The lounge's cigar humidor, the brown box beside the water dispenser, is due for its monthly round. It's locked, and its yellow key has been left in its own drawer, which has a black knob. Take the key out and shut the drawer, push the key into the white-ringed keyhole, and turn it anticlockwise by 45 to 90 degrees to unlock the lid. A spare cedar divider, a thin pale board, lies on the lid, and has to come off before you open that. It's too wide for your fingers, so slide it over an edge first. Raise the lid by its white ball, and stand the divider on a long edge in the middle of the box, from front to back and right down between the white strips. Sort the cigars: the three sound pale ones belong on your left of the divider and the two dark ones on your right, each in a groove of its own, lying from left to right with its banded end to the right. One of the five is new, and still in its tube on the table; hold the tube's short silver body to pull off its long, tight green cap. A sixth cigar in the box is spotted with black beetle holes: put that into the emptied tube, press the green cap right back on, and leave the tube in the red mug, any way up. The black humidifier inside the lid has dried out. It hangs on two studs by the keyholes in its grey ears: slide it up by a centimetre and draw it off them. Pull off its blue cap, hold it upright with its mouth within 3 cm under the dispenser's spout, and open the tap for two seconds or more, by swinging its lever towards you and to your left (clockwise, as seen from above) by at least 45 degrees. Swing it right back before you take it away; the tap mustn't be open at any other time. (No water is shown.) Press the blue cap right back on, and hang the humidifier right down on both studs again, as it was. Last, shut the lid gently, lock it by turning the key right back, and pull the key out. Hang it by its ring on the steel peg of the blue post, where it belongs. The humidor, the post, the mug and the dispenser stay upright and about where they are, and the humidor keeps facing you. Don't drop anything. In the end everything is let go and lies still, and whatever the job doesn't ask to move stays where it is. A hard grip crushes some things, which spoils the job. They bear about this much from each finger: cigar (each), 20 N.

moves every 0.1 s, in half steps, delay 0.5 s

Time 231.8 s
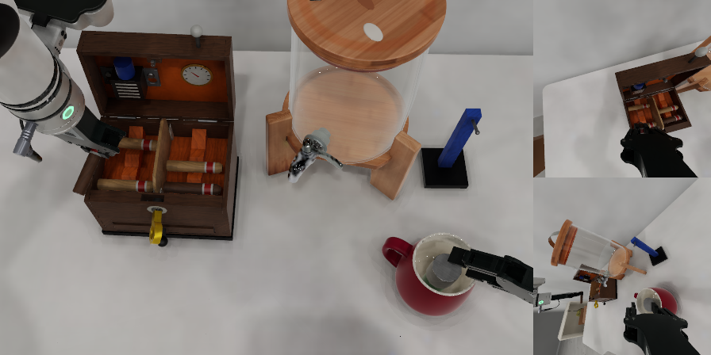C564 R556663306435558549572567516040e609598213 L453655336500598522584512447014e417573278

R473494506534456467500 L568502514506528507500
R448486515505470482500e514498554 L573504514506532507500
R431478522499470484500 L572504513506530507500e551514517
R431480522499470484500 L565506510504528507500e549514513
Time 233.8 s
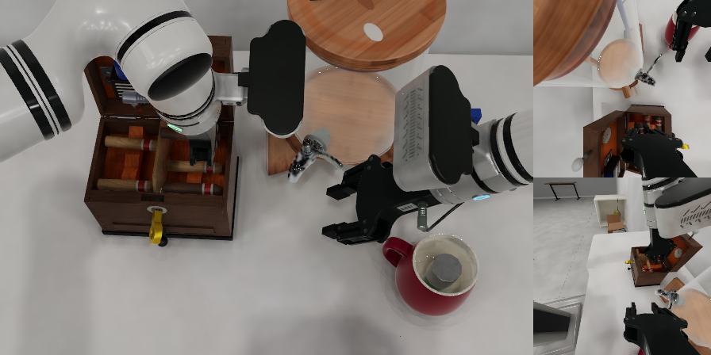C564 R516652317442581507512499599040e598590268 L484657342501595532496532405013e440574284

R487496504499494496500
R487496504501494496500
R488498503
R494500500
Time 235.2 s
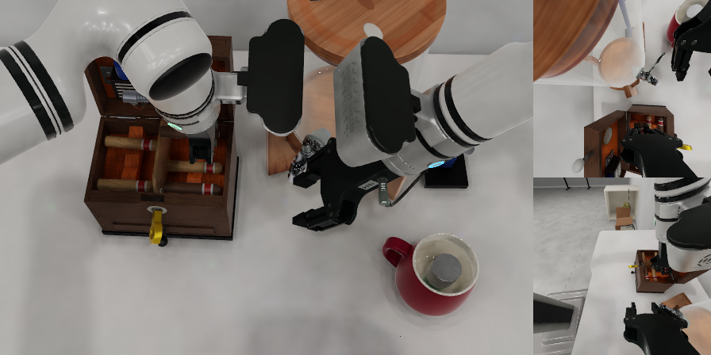C564 R510651318446584502503500600040e590586277 L484660344501595532495532405013e442575284

L503522503
L502514501498500501514
L504504499498500501506
L504500499
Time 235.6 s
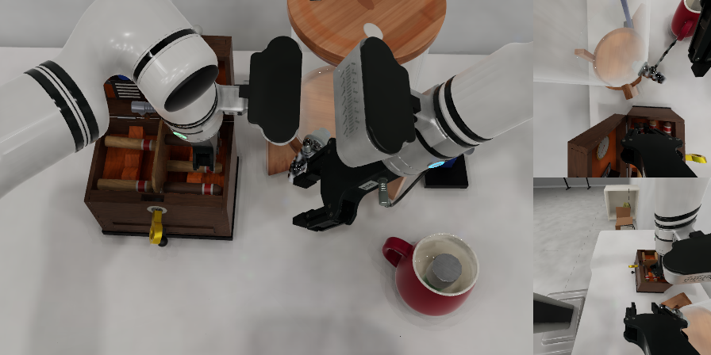C564 R510651318446584502503500600040e590586277 L484668346501595531495531405013e446579283

hold
hold
hold
hold
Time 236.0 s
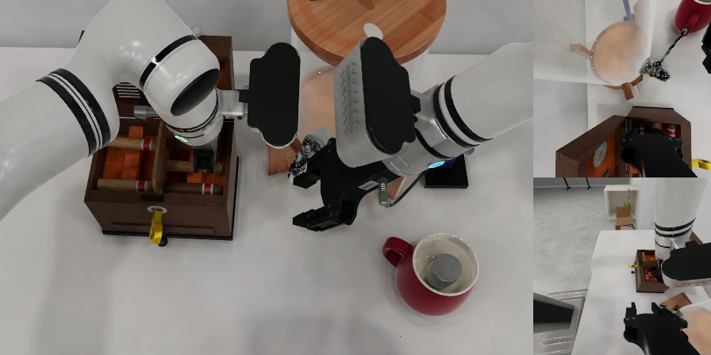C564 R510651318446584502503500600040e590586277 L484670346501595530496530405022e447580283

L502482493
L501464489
L496444487
L491434484
L492456479498500501500
L493482481494500500500
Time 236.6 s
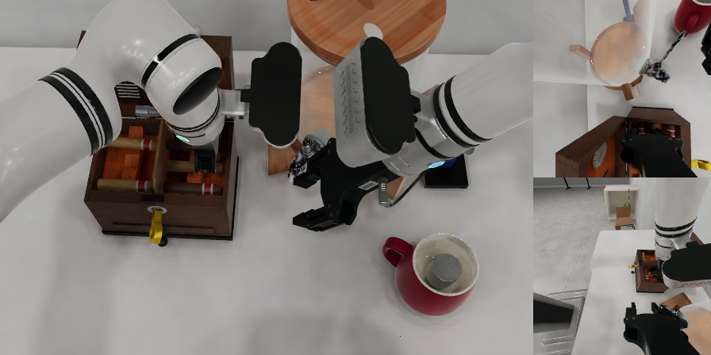C564 R510651318446584502503500600040e590586277 L485668345501595530495530405020e446578283

L496496480492500500500
L496496485
L498496486496500501500
L496496487494500500500
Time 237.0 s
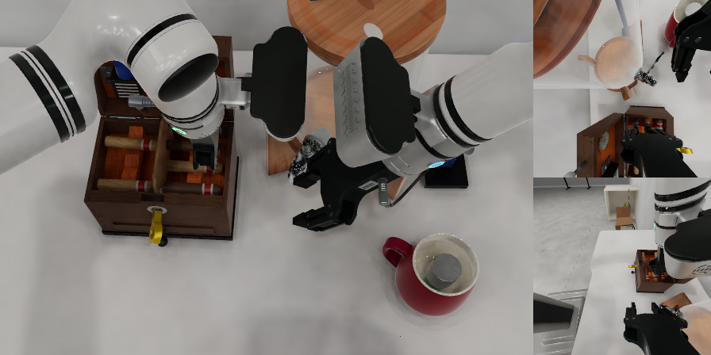C564 R510651318446584502503500600040e590586277 L484659341501596529495529404020e442575284

L496496487494498500500
L499496490
L498498494
hold
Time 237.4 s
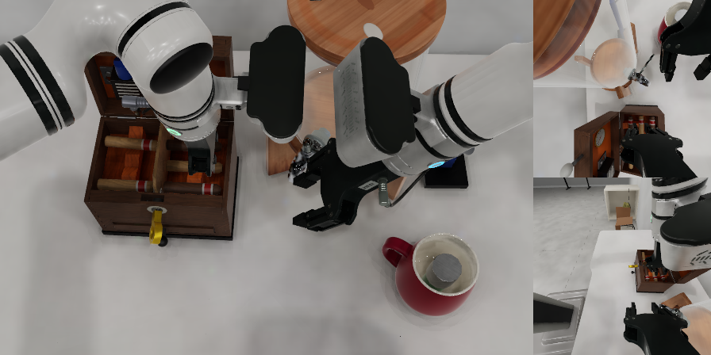C564 R510651318446584502503500600040e590586277 L484658338501597525495525403020e441574285

L496500501
hold
hold
hold
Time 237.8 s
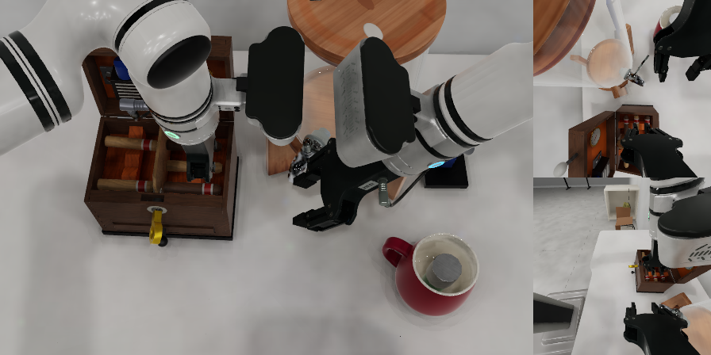C564 R510651318446584502503500600040e590586277 L484658336502597523495523403020e441573285

hold
L500526506
L499552511
L500556506
L502544506
L504534505
L501530504
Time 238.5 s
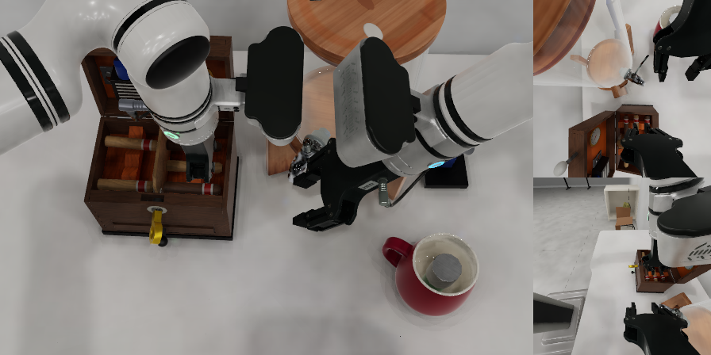C564 R510651318446584502503500600040e590586277 L483659337501597523496523403020e441574284

L502518501498502501489
L500508500498502501489
L504500499500500500493
hold
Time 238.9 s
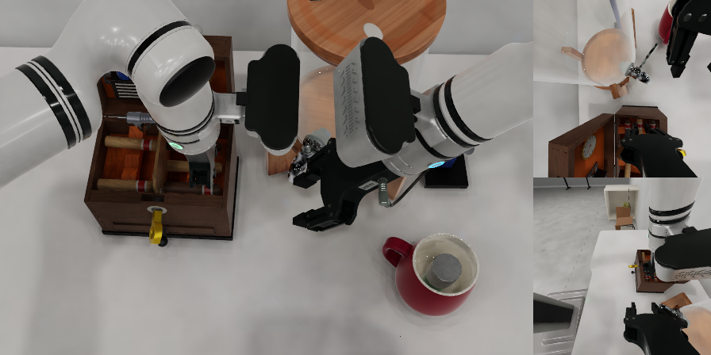C564 R510651318446584502503500600040e590586277 L483668338501597523496523403020e444578284

hold
hold
L501480496500502500506
L500460492
